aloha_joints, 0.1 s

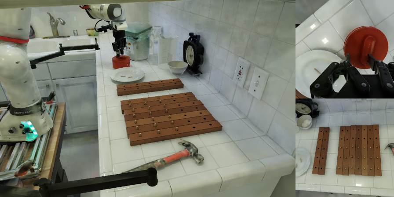R joints 19 19 27 -110 -9 128 84, 443 434 97, -2 4 -100, 57 82 2, 46. Camera 344 -796 500, 19 83 -52, 97 -23 0
[0.324, 0.333, 0.469, -1.924, -0.152, 2.234, 1.463, 0.52]

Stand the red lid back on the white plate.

[0.379, 0.372, 0.448, -1.831, -0.210, 2.162, 1.584, 0.52]
